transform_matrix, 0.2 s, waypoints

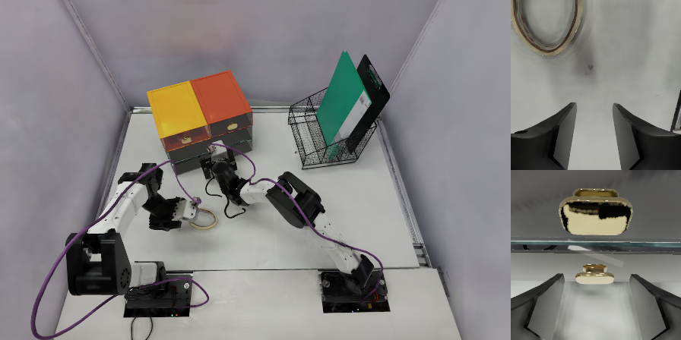R 461 149 42, 91 35 -22, 36 -93 3, 72. L 189 283 81, -6 -33 -94, -100 8 4, 38. Camera -162 9 970, 53 -1 -85, -2 -100 0
right matrix: 0.195 0.360 0.912 0.461 0.106 -0.933 0.345 0.149 0.975 0.030 -0.220 0.042; gripper: 0.072
left matrix: -0.061 -0.996 -0.063 0.189 -0.942 0.078 -0.326 0.283 0.329 0.040 -0.943 0.081; gripper: 0.038

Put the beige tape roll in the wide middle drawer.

right matrix: 0.174 0.359 0.917 0.436 0.072 -0.933 0.352 0.140 0.982 0.005 -0.188 0.077
left matrix: -0.088 -0.994 -0.070 0.190 -0.940 0.107 -0.324 0.273 0.329 0.037 -0.944 0.080
